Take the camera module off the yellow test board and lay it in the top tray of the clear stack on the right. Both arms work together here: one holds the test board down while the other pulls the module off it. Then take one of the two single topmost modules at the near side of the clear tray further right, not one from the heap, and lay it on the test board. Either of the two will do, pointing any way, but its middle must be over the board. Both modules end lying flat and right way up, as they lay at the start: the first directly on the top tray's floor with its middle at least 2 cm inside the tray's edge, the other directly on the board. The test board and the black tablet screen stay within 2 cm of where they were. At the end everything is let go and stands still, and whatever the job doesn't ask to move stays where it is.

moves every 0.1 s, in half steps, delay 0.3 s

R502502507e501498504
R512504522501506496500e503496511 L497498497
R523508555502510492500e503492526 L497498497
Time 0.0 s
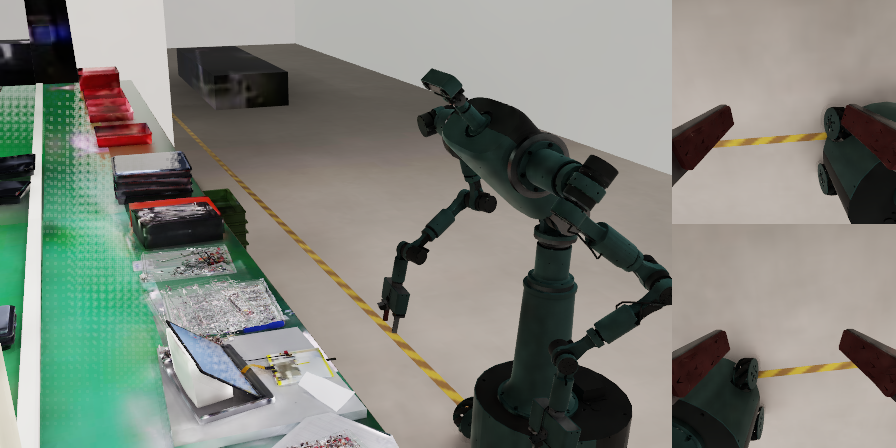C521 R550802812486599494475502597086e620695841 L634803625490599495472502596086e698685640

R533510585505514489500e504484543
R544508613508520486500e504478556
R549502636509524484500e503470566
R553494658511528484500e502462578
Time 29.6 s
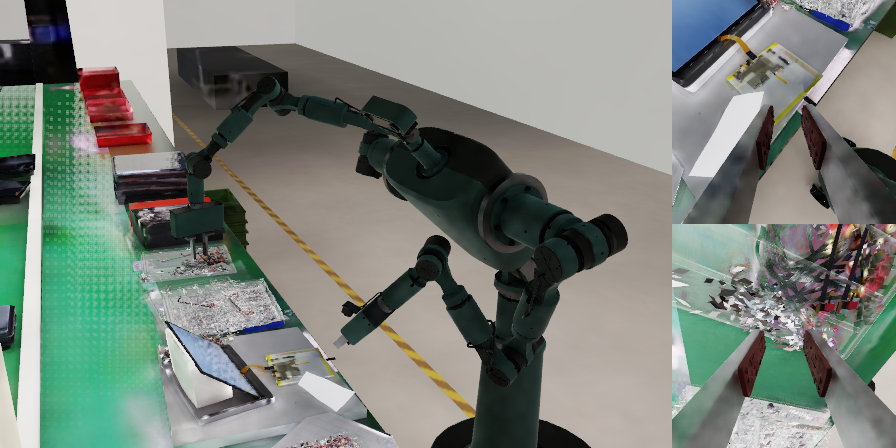C521 R403705739498600502581500559029e458587754 L503695592441574532549500587020e590699576

hold
hold
hold
hold
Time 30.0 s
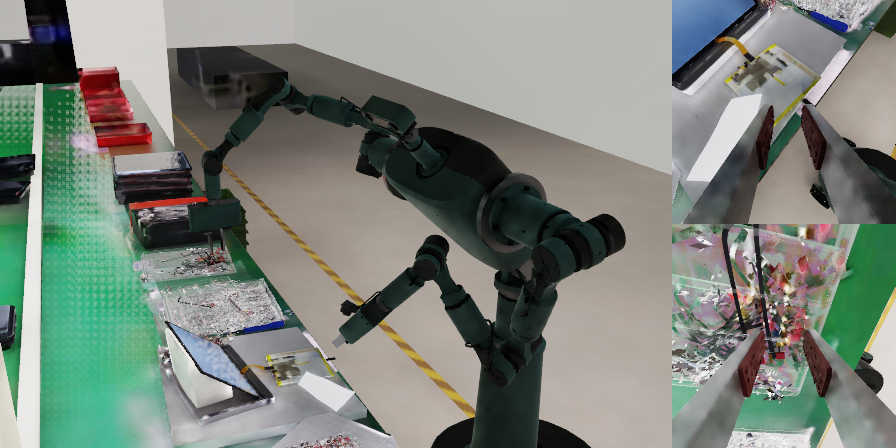C521 R412710762501600501590499544029e465589768 L503695593442574533550500587020e590699576

hold
R497508496e494504495
R492524489e483512485
R493528488500498500500e482514482
R496514494e491508491
hold
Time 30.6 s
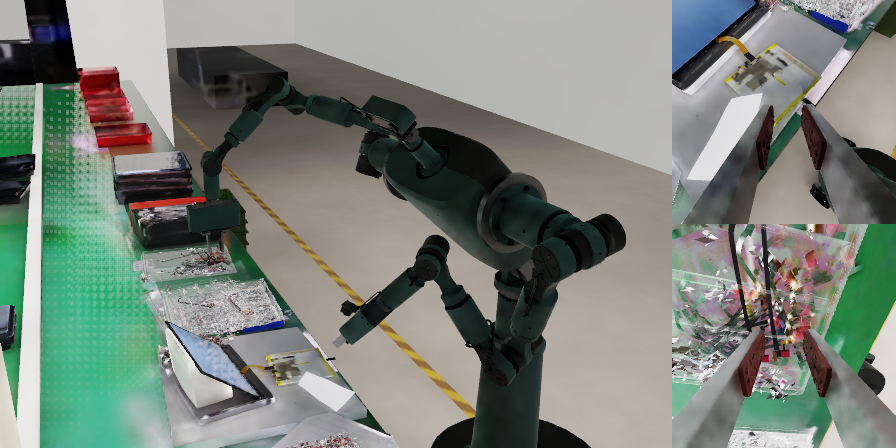C521 R411711761500600500590500544029e464590767 L503695593442574533549500587020e590699576

hold
hold
hold
R501502498
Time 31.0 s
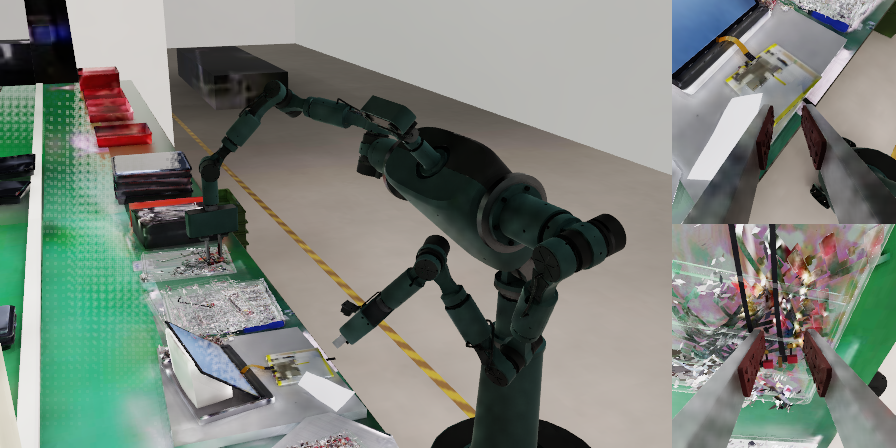C521 R410714759500600500590500545029e462591766 L503695593442574533549500587020e590699576

R500504500
R500506500
R501506498
R499504497
R498504499
R500506500
R501506498
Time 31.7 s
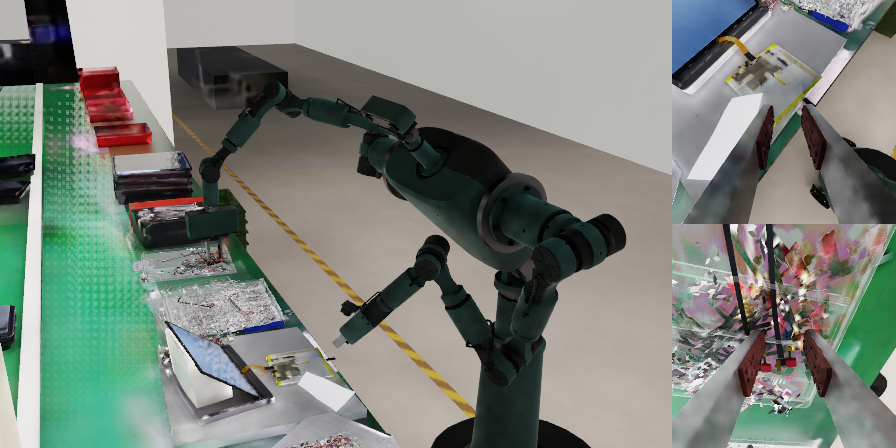C521 R410715760500600500590500545029e462592765 L503695593442574533549500587020e590699576

R501504498502498501500
R500504500
R499504497
R499504497
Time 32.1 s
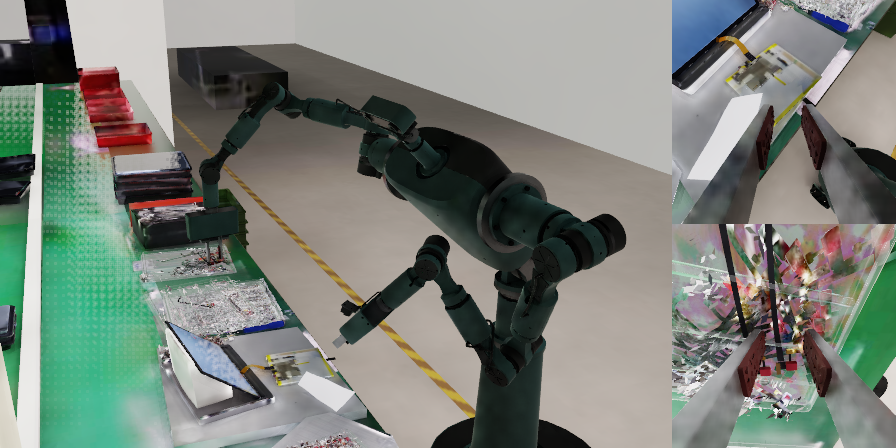C521 R410716760500600500589500545029e461592765 L503695593442574533549500587020e590699576

R500504500
hold
hold
hold
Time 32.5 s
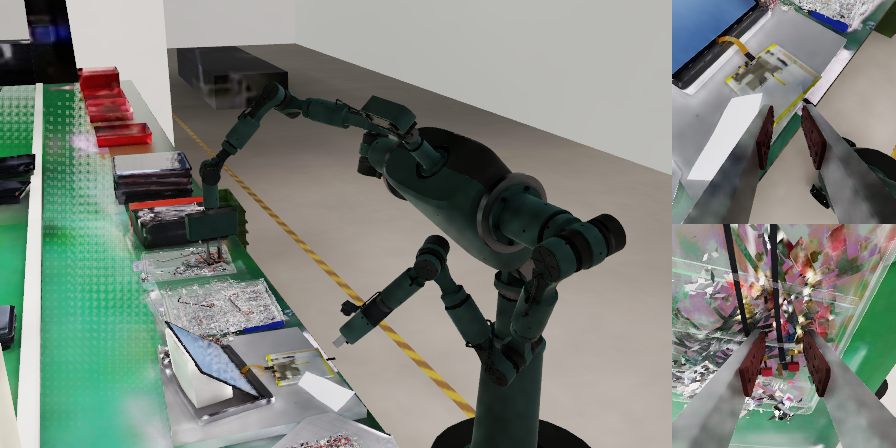C521 R410716759500600501589500545028e461593765 L503695593442574533549500587020e590699576

hold
R499502497500500500472
R498502499500500500472
R500500500500500500487
R501500498500500500493
R501502498500500500493
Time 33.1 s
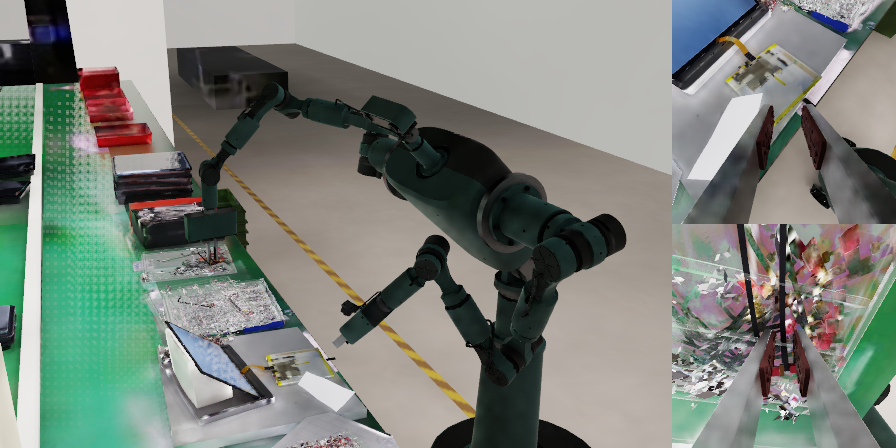C521 R409716759499600500589501546010e461593764 L503694593442574533549500587020e590699576

R500500500500500500493
R500488500
R501478498
R499472497
R496470498
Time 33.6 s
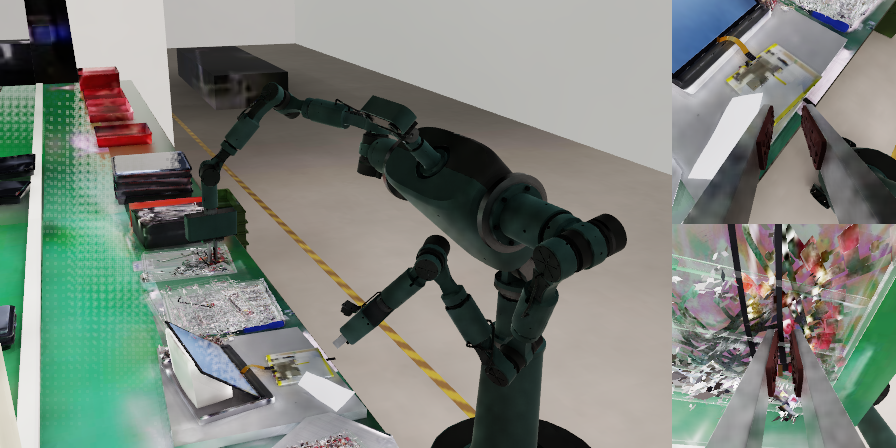C521 R409716759499600501589500546008e461592764 L503694593442574533549500587020e590699576

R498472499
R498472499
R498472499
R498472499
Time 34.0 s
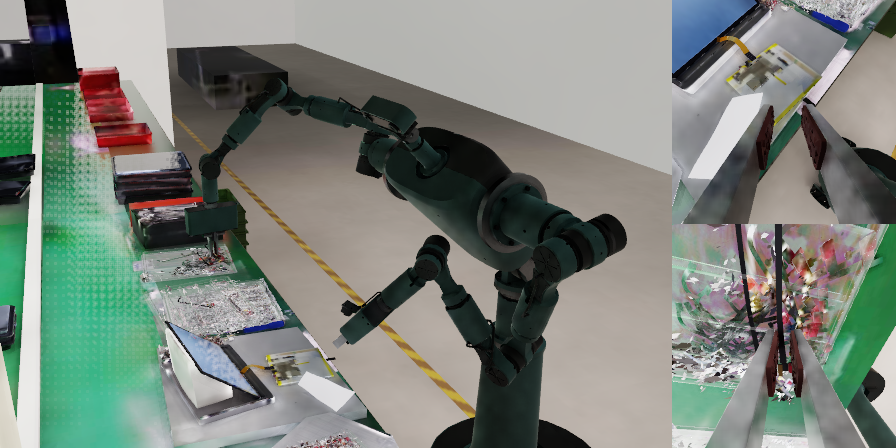C521 R410711759500600501589500546008e463589766 L503694593442574533549500587020e590699576

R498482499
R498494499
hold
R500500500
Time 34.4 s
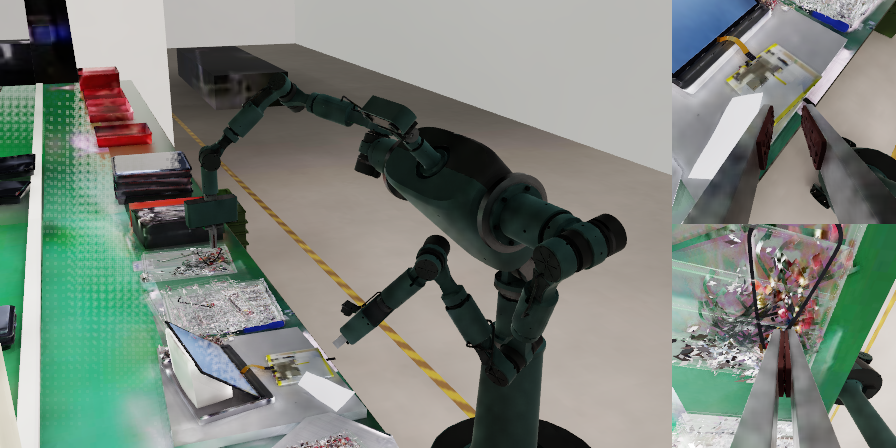C521 R410706759500600501589500546000e465587767 L503694593442574533549500587020e590699576

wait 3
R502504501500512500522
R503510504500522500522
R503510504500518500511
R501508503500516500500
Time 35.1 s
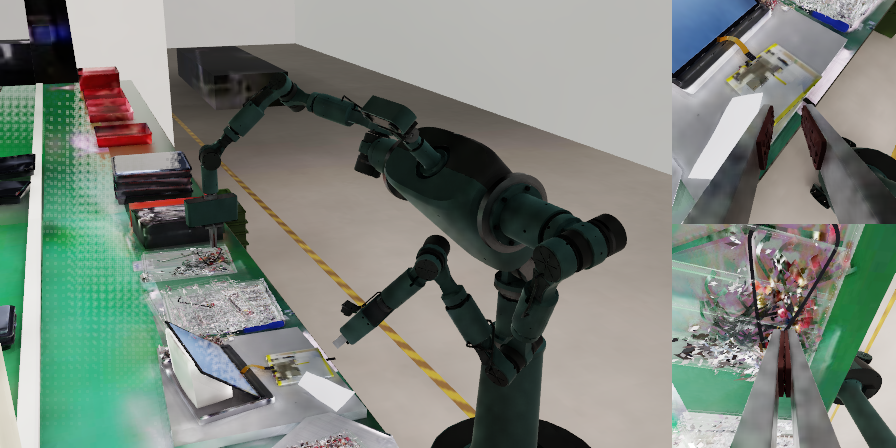C521 R410705759500600501590500544005e466586767 L503694593442574533549500587020e590699576

R501506503500518500500
R501506503500516500500
R501506503500514500500
R502506501500512500500
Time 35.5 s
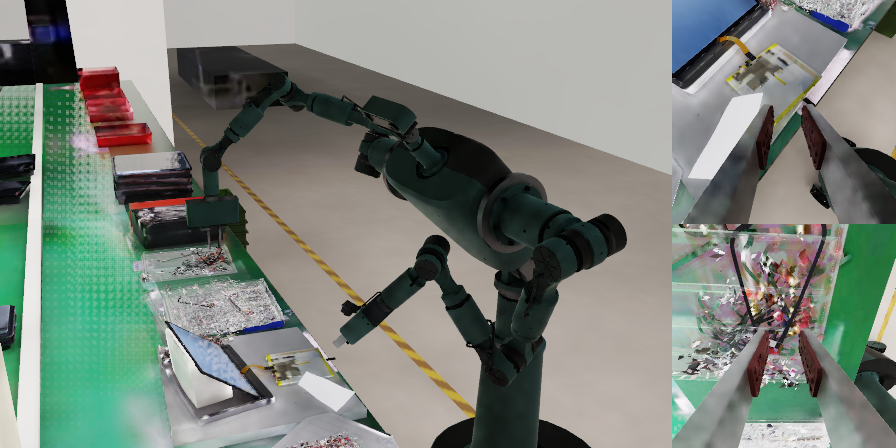C521 R411706760500600500595500532022e465587767 L503694593442574533549500587020e590699576

R502506501500512500500
R501504503500512500500
R501504503500510500500
R502506501500508500500
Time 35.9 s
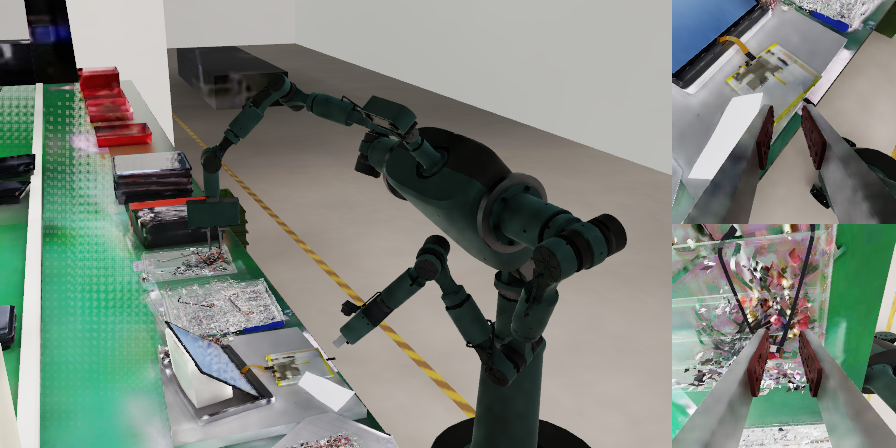C521 R411708760500600500598500519022e465587766 L503694593442574533549500587020e590699576

R502506501500508500500
R500504500500510500500
R500504500500510500500
R502504501498510499500
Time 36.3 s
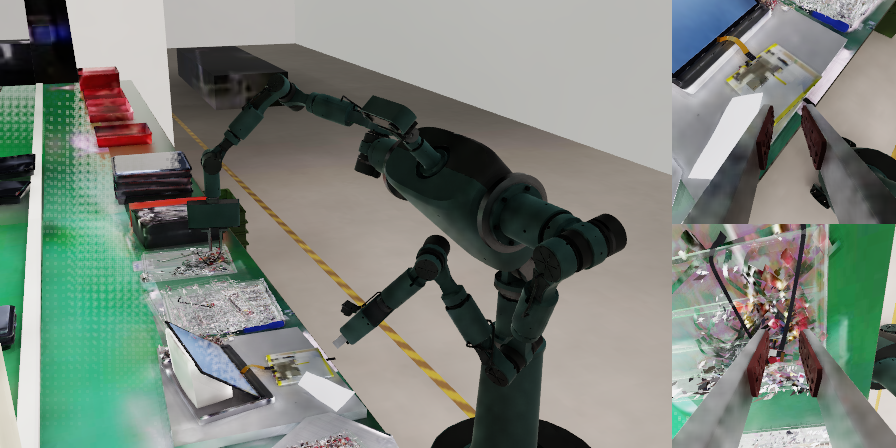C521 R411709761499600500599500512022e465587766 L503694593442574533549500587020e590699576

R501504503498510499500
R499504502500508500500
R502504501500508500500
R502504501500508500500
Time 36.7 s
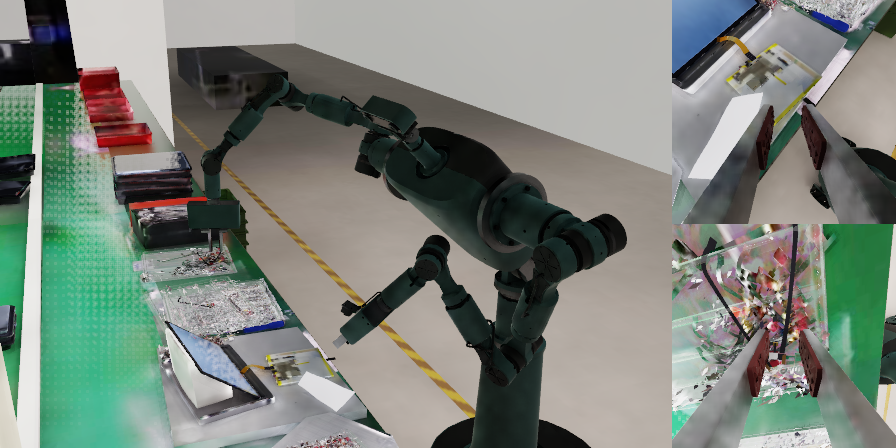C521 R411710761500600500600500504022e464587765 L503694593442574533549500587020e590699576

hold
hold
hold
hold
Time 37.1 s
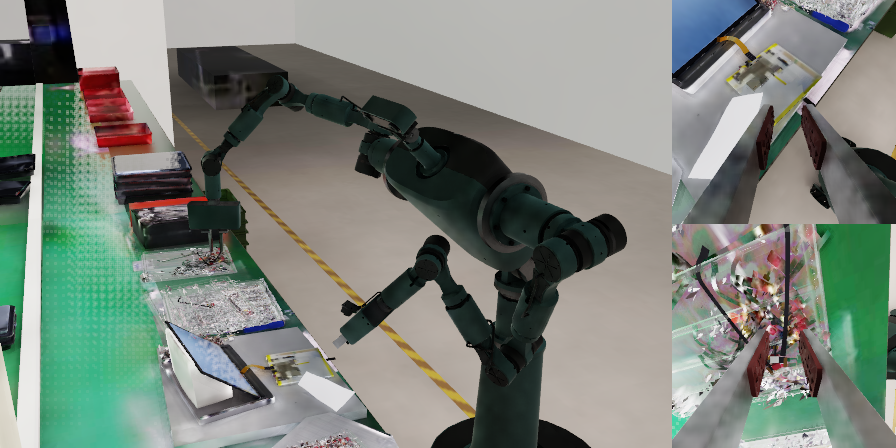C521 R412710762500600500600500498022e464588765 L503694593442574533549500587020e590699576

R499506497
R498510495
R501510494500502500500
R500510496
R500510496
R499508497500502500500
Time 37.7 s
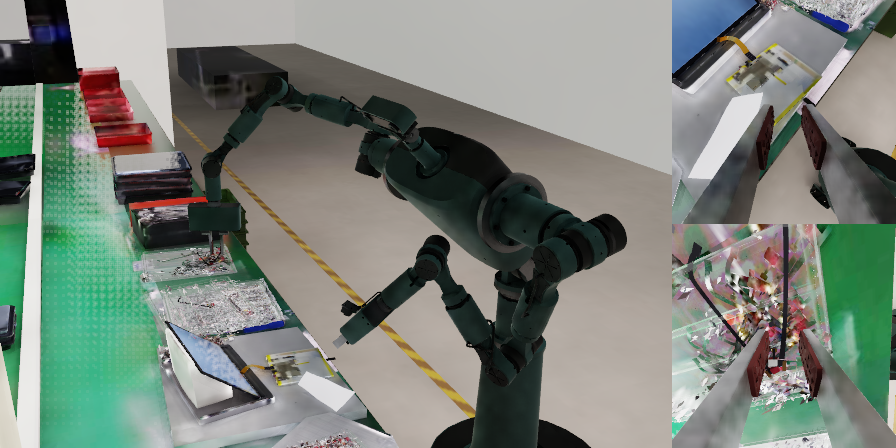C521 R412712762500600500600500497022e463588765 L503694593442574533549500587020e590699576

R499506497
R499506497
R499506497
R501506498
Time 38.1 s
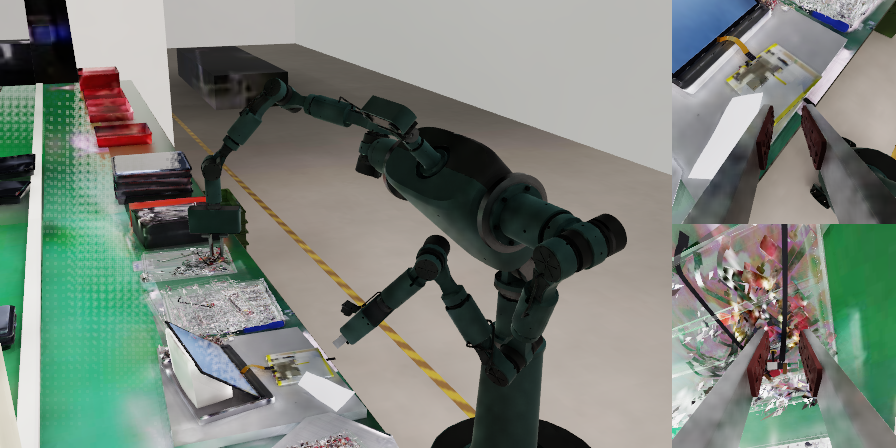C521 R412714761500600500600500496022e462589764 L503694593442574533549500587020e590699576

R500506500
R500506500
R500504500
R501504498
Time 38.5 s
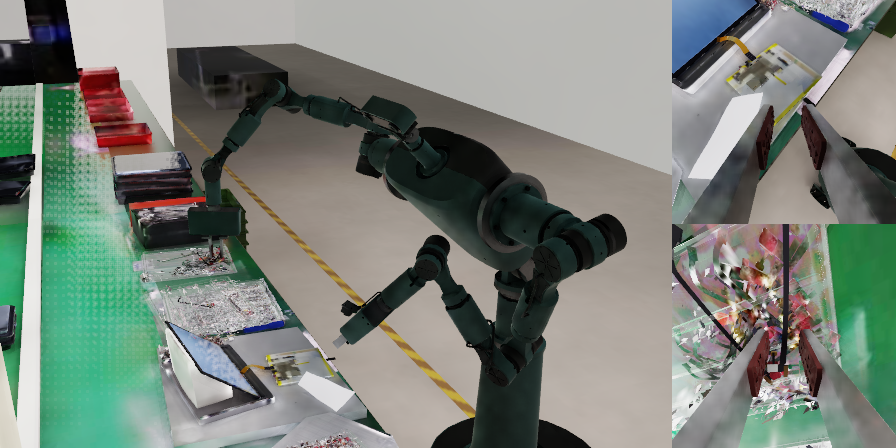C521 R412715761500600500600500496022e462590764 L503694593442574533549500587020e590699576

R501506498
R498506499
R500506500
R500504500
